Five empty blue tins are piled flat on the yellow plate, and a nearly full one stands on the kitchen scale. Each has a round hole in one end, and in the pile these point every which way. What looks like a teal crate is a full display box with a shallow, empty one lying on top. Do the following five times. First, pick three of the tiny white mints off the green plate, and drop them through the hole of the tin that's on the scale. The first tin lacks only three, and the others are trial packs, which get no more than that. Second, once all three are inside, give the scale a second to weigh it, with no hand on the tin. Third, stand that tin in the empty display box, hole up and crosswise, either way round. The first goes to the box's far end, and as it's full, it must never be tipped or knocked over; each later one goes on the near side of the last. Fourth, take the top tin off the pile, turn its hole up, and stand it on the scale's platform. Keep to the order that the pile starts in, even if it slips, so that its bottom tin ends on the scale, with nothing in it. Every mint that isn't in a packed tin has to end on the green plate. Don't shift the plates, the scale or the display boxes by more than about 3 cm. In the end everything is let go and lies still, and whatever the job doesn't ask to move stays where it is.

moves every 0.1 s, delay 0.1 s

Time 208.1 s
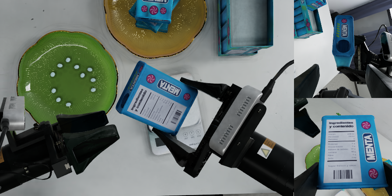C588 R505624249419537547547492588080 L483618242590524536534409476064

R498500494 L501496502
R498501496 L501496501
R499501497 L501497501
R499500499
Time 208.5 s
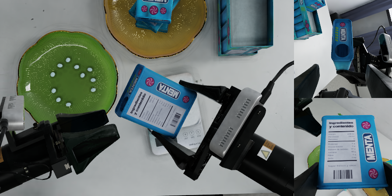C588 R504625247418536545546494588080 L484617242590524537534409475064

hold
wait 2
L507502505499499499500
L513504511498498499500
L518506513
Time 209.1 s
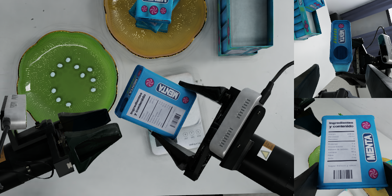C588 R504625247418536545546494588080 L487618244590524537534409476064

L521506513
L519505510
L517504508
L513502506
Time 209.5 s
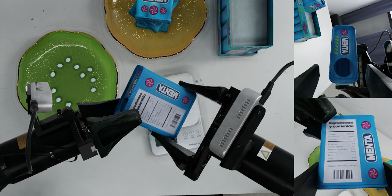C588 R504625247418536545546494588080 L492620248589524538534409477064

L511502505
L506501503
L503500501
hold
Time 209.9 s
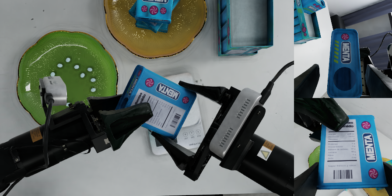C588 R504625247418536545546494588080 L495620249589524538534409477064

hold
L500499500500500500463
L500499500500500500463
L500499499500500500478
